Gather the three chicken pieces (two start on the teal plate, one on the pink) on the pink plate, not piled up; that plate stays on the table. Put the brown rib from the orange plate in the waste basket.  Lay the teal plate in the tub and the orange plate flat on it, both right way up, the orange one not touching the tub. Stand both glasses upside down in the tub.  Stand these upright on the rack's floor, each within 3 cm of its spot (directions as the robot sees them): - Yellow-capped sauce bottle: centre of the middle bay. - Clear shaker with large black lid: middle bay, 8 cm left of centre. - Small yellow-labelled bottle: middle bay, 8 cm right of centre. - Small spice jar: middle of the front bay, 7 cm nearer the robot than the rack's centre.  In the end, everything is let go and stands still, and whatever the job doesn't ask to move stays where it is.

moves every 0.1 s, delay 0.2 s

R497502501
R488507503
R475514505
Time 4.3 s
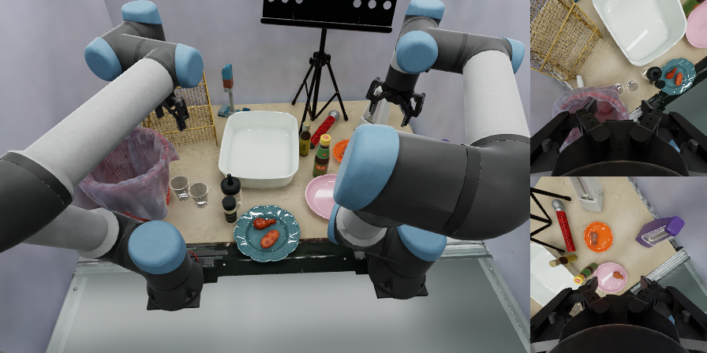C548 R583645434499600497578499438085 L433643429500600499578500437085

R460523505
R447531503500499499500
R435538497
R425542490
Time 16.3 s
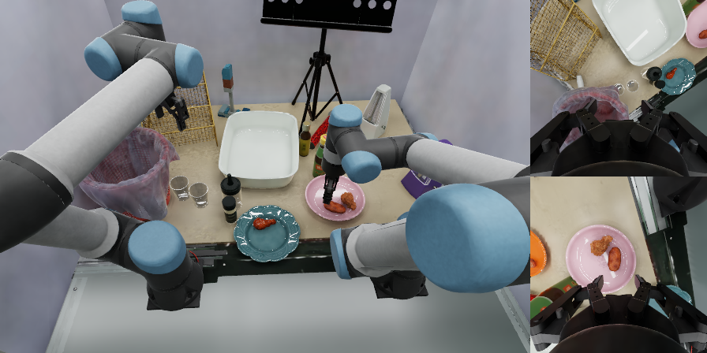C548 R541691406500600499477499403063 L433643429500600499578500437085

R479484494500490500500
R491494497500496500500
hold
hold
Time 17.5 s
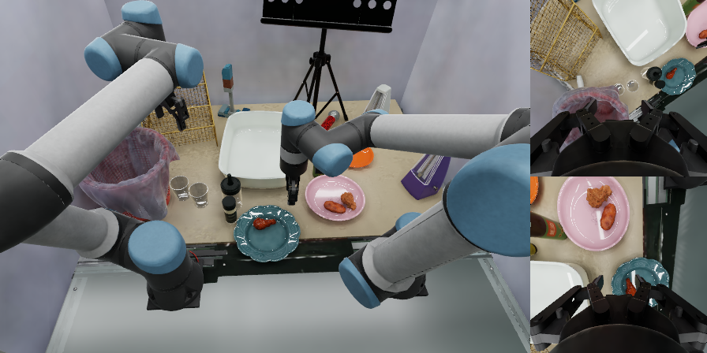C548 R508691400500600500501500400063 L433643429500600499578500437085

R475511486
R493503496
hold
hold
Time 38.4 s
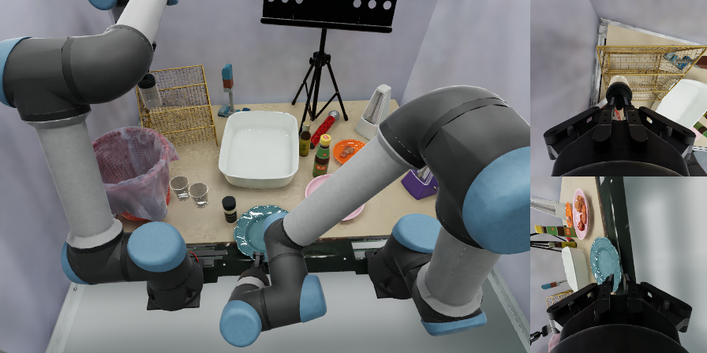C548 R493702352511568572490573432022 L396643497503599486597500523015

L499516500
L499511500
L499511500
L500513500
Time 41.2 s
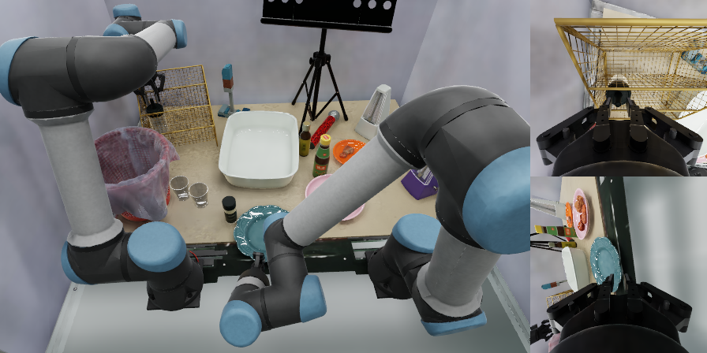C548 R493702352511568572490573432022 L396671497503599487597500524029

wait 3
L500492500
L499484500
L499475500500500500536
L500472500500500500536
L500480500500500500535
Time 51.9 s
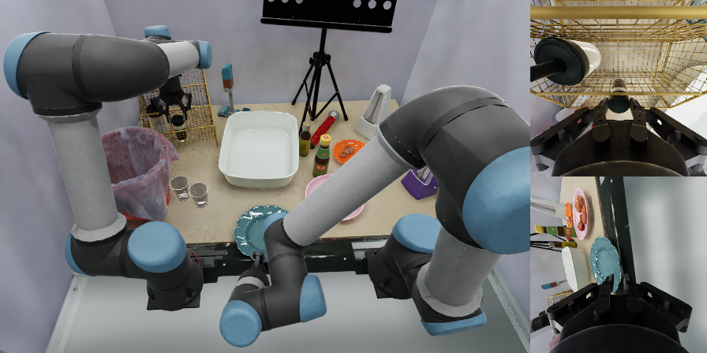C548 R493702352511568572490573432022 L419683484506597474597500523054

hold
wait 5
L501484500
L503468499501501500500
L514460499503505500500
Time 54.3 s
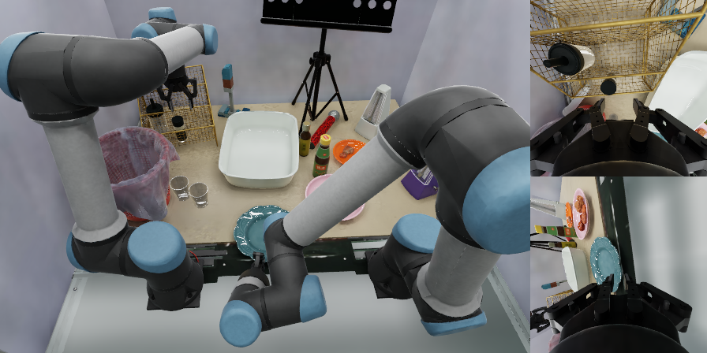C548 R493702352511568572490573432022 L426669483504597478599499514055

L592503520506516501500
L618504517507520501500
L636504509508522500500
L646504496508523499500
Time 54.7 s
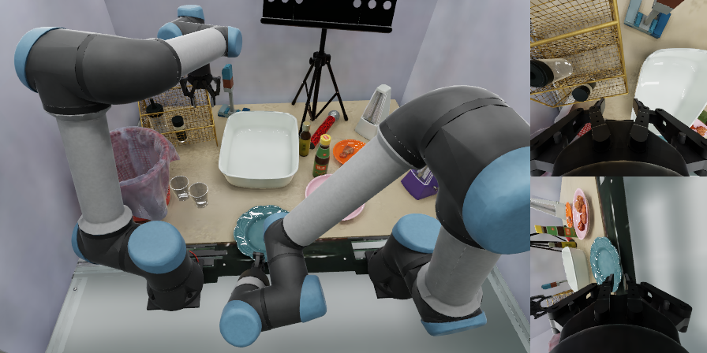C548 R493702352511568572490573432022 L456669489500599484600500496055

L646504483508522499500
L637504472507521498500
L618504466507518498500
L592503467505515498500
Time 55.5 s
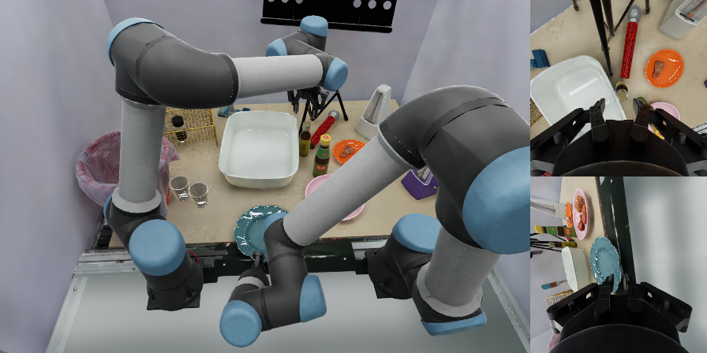C548 R493702352511568572490573432022 L534670475500600500589500455055

L501502501
L500502501
L500502501
L500502500
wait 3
L500507500
L500513500
L500517500
L500517499
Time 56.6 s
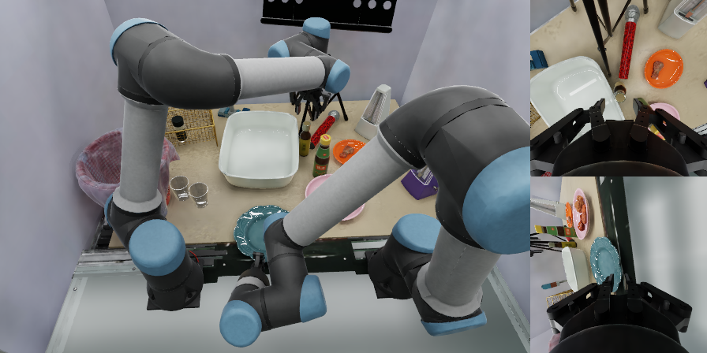C548 R493702352511568572490573432022 L534672475500600500589500455055

L500517499
L501517499
L501517500
L501513499
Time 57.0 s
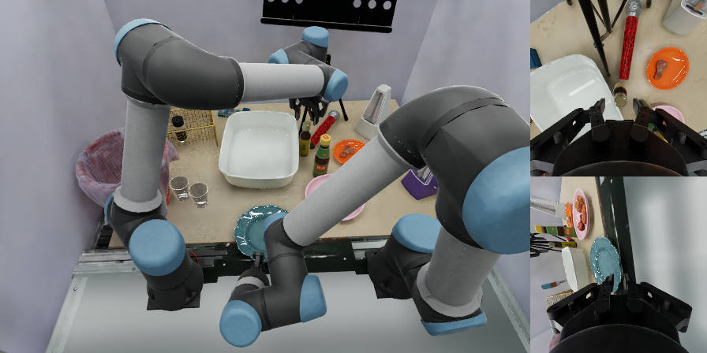C548 R493702352511568572490573432022 L534678475500600500589500455055

L500510499
L500508499
L500506500500500500478
L500502500500500500478
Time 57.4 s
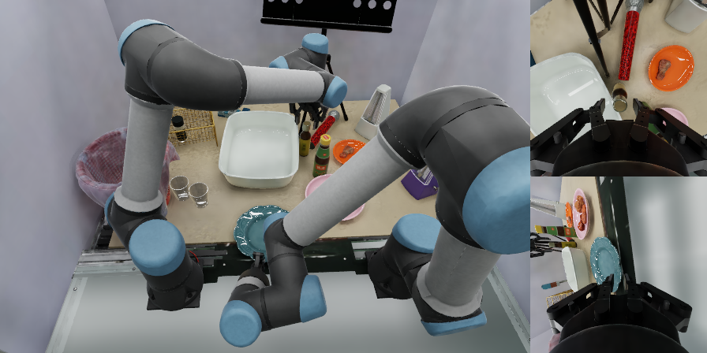C548 R493702352511568572490573432022 L534682475500600500589500455055

L500500500500500500479
L500500500500500500494
hold
hold
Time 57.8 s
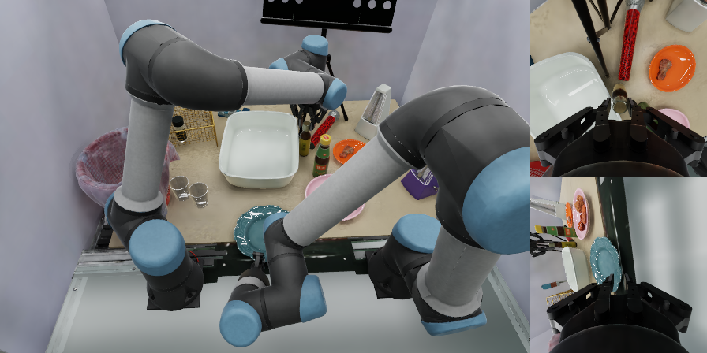C548 R493702352511568572490573432022 L534683475500600500589500455033

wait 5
L500499500500500500467
L500498500500500500467
L500496500500500500468
L500494500500500500475
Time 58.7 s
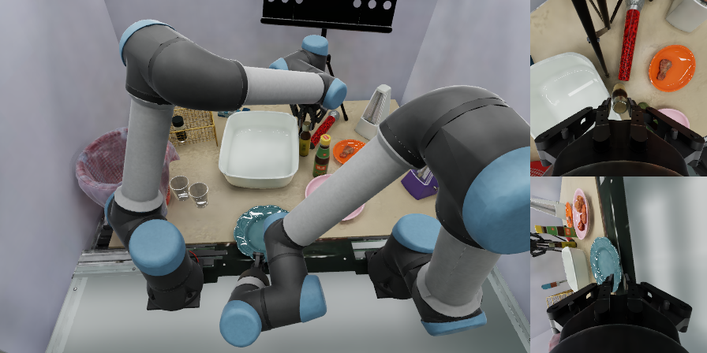C548 R493702352511568572490573432022 L534683475500600500589500455025

L503479500500500500475
L507465501500500499475
L508447501
L507439501
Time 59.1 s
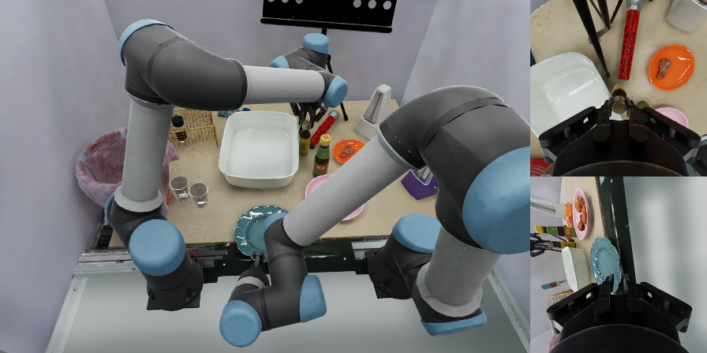C548 R493702352511568572490573432022 L535678475499600500589501455025

L496434502501496500490
L487437504501493500490
L470445509501486499490
L460452513500482499490
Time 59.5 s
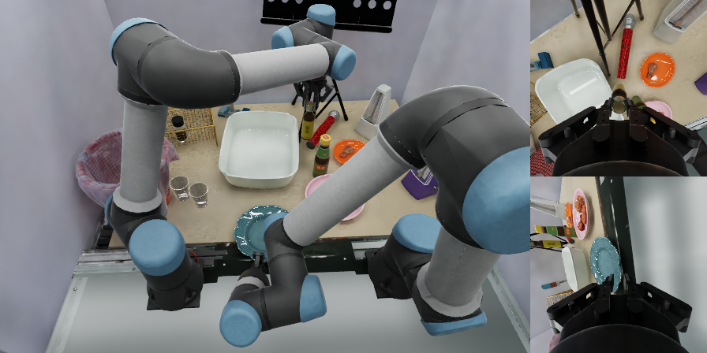C548 R493702352511568572490573432022 L534657475499600500591501459025

L456460514500480499490
L460464512500482499490
L476478507501490499490
L489488503501496499490
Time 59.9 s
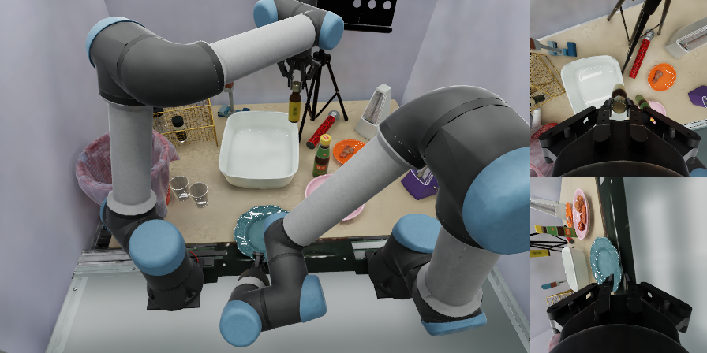C548 R493702352511568572490573432022 L520643480499600499598500480025

L499495500
L499495500
L499496500
L499496500
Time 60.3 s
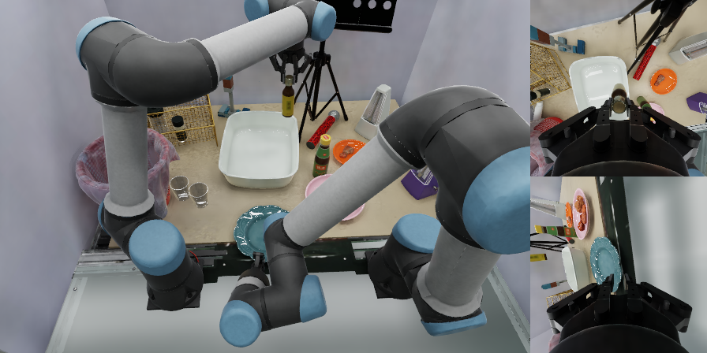C548 R493702352511568572490573432022 L517641481500600500599500484025

L500497500
L500498500
hold
hold
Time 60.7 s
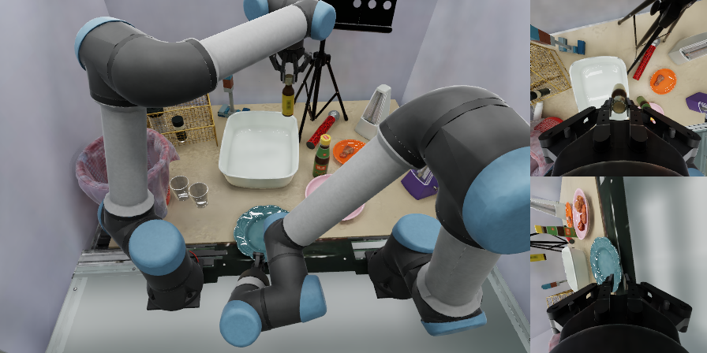C548 R493702352511568572490573432022 L517640480500600500599500484025

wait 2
L490498507500498500490
L462495523500494500490
L422491543500488500490
L385489554500484501490
L361488553499481501490
L351487543499480501490
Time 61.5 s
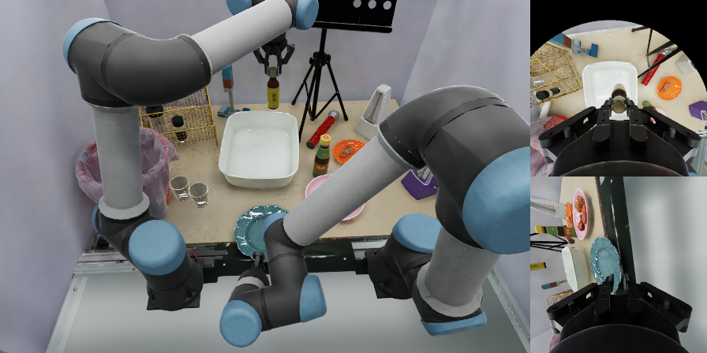C548 R493702352511568572490573432022 L493636493500600501600500496025

L358489529499481500490
L381491515500485500490
L422496506500491500490
L465500502500496500490
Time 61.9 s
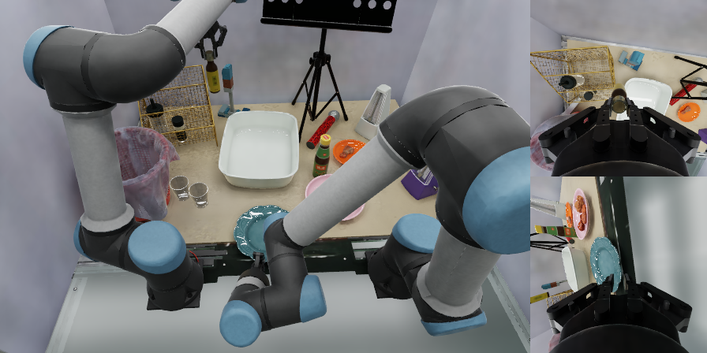C548 R493702352511568572490573432022 L442631505500600500598500520025

L493502501
L501503501
L501503501
L501503501
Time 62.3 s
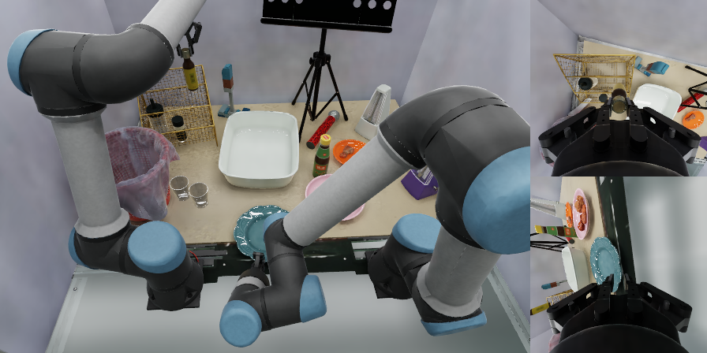C548 R493702352511568572490573432022 L433630506500600501597500524025

L501503501
L500502500
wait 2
L501513502
L501541506
L501575507
L500595503
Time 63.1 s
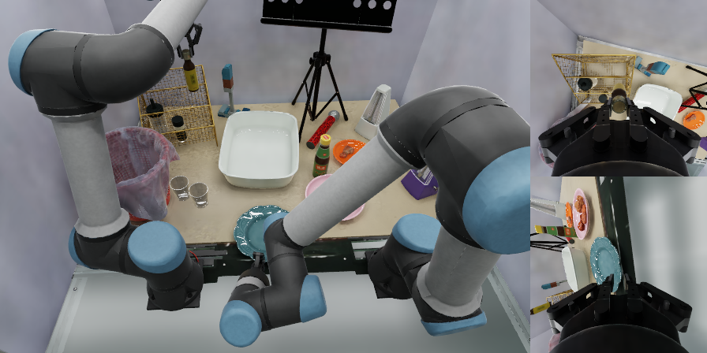C548 R493702352511568572490573432022 L433636507500600501597500524025

L499591496
L498565494
L499531496
L499509499
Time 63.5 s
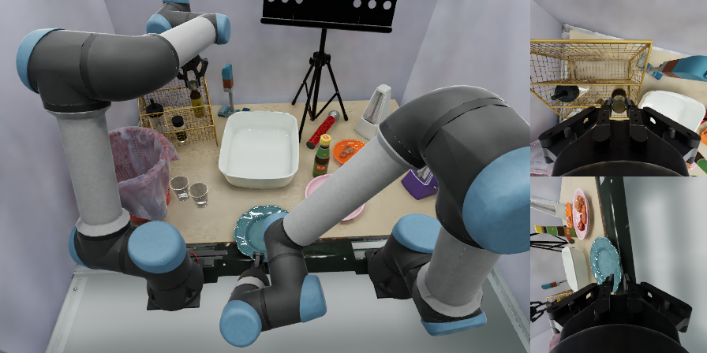C548 R493702352511568572490573432022 L433667507500600500597500524025

hold
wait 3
L499504500
L499508500
L499507500
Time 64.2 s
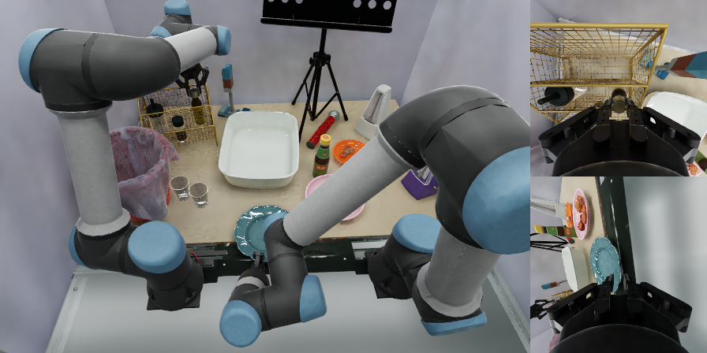C548 R493702352511568572490573432022 L433669506500600500597500524025

L499504500499500500516
L499501500500500500516
L500500500500500500516
L500499500500500500511
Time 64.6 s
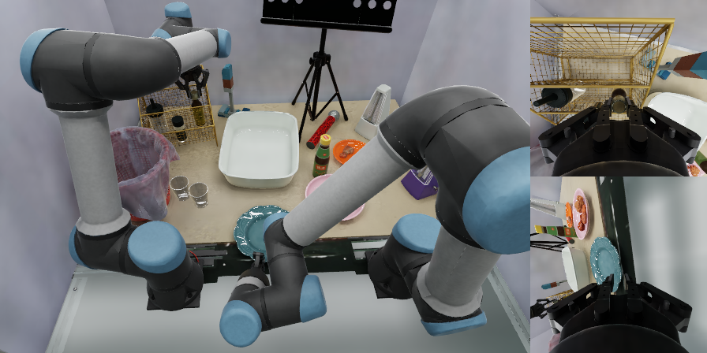C548 R493702352511568572490573432022 L433671506500600500597500523030

hold
hold
hold
hold
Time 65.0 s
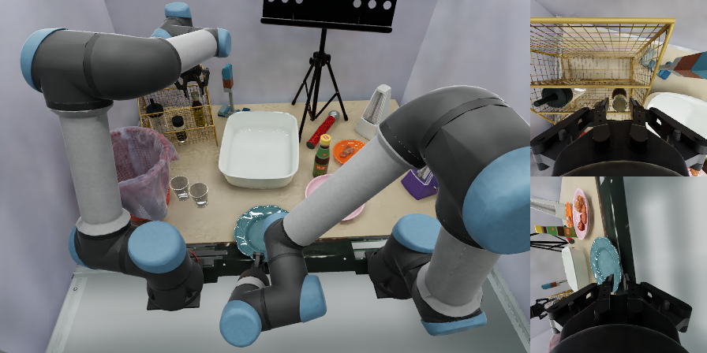C548 R493702352511568572490573432022 L433671506500600500597500523041

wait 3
L500491500
L500483500
L500475500500500500517
L500474500501500500517
L500482501501500500517
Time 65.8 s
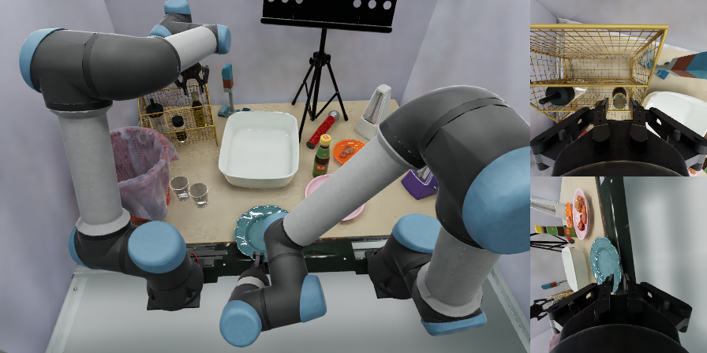C548 R493702352511568572490573432022 L433667506500600499597500523041

L500491501
L500497500
hold
hold
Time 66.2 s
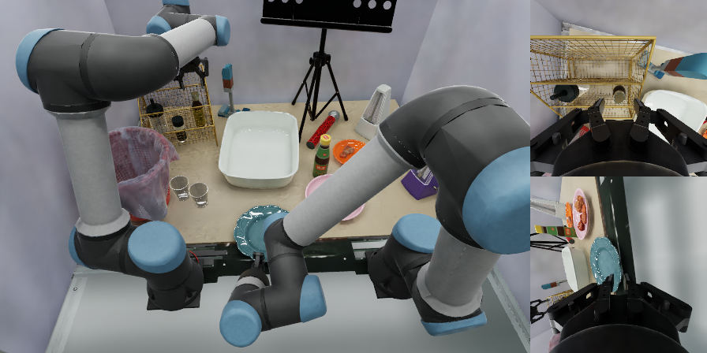C548 R493702352511568572490573432022 L433662507500600500597500523058

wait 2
L509499499500502500500
L534500497500506500500
L571500492500513500500
L605501482500520500500
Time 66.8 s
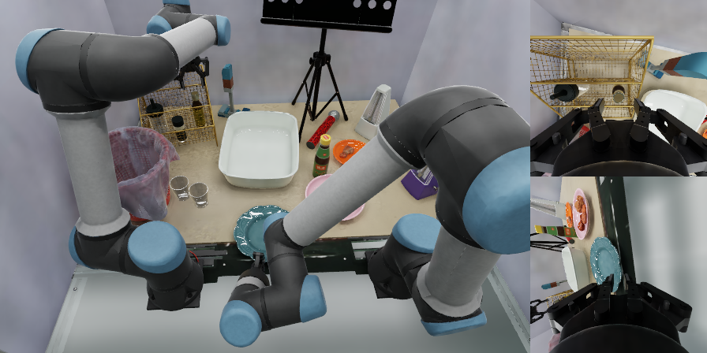C548 R493702352511568572490573432022 L437662506500600500598500521058

L630500469500525500500
L644501453500528500500
L594500465500519500500
L593501454500520500500
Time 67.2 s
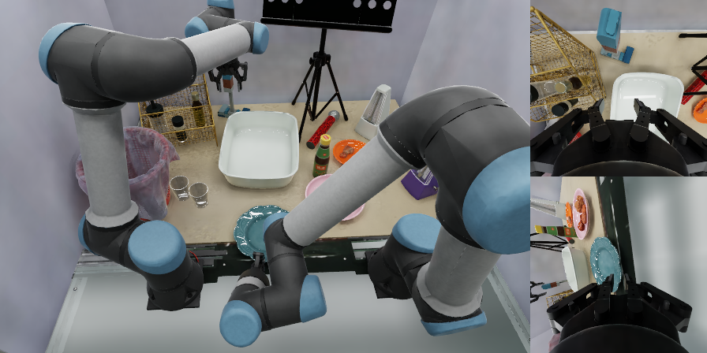C548 R493702352511568572490573432022 L480662496500600500600500492058

L602501439500523500500
L590501446500520500500
L578501442500519500500
L576501434500520500500
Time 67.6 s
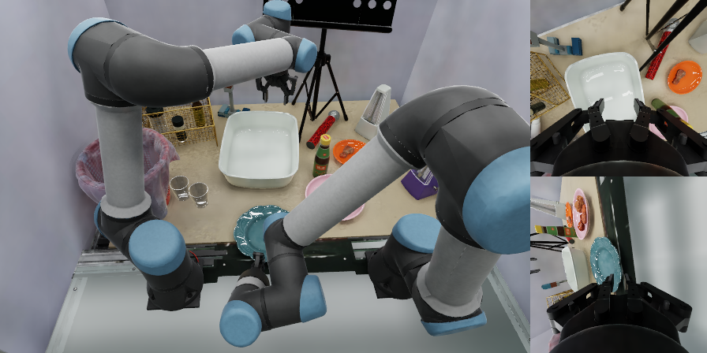C548 R493702352511568572490573432022 L516662477500600500594500466058

L590501415500524500500
L565501432500518500500
L539501455500512500500
L516501480500505500500
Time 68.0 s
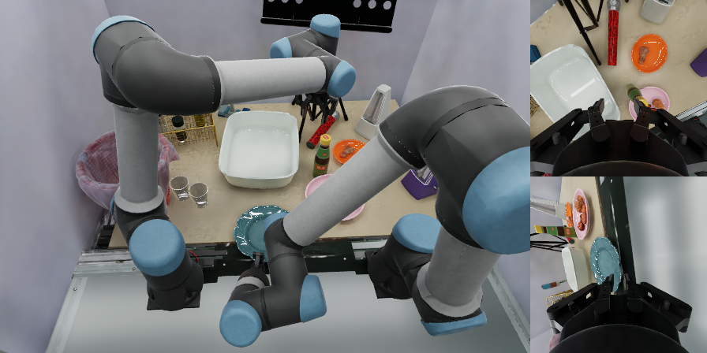C548 R493702352511568572490573432022 L542662452500600500583500444058

L503501494
hold
hold
hold
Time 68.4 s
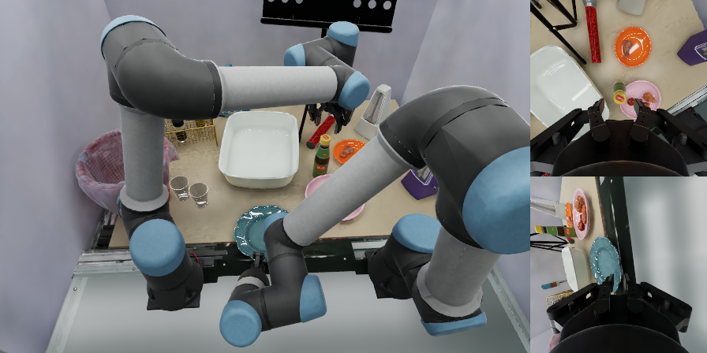C548 R493702352511568572490573432022 L546663447500600500581500441058

hold
L501506499
L501512499
L501517499
L500518499
L500518499
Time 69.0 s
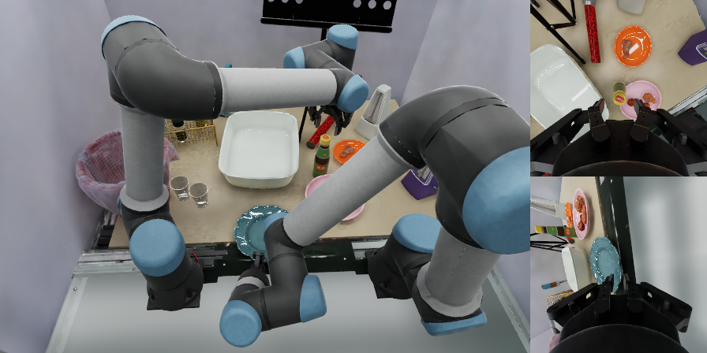C548 R493702352511568572490573432022 L546665447500600500581500441058

L500519499
L501519499
L501516499
L501512499
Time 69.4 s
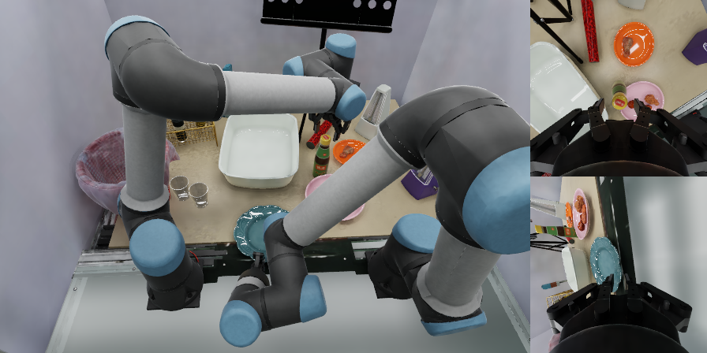C548 R493702352511568572490573432022 L546671447500600500581500441058

L500511499
L500508499500500500482
L500506499500500500482
L500503499500500501482
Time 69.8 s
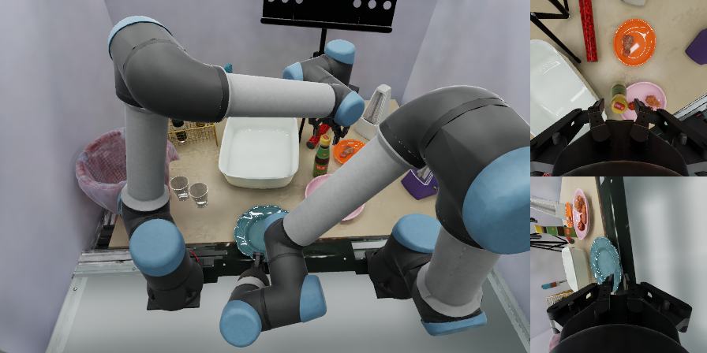C548 R493702352511568572490573432022 L546674447500600500581500441058

L500502500
L500502500
L501502500
hold
